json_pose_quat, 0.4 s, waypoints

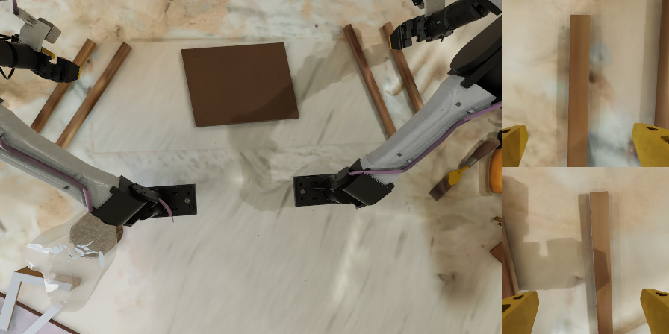R 427 -515 77, 25 6 -97, 25 -97 0, 81. L 416 500 55, 34 -20 -92, -53 -85 -1, 81. Camera 57 3 673, 3 -4 -100, -7 -100 4
{"right": {"position": [0.427, -0.515, 0.077], "rotation": [0.016, -0.984, -0.122, -0.127], "gripper": 0.081}, "left": {"position": [0.416, 0.500, 0.055], "rotation": [0.051, 0.942, -0.271, 0.194], "gripper": 0.081}}

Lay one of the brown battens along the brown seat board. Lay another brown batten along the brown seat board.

{"right": {"position": [0.432, -0.531, 0.020], "rotation": [0.022, -0.981, -0.145, -0.127]}, "left": {"position": [0.417, 0.503, 0.023], "rotation": [0.065, 0.934, -0.287, 0.204]}}
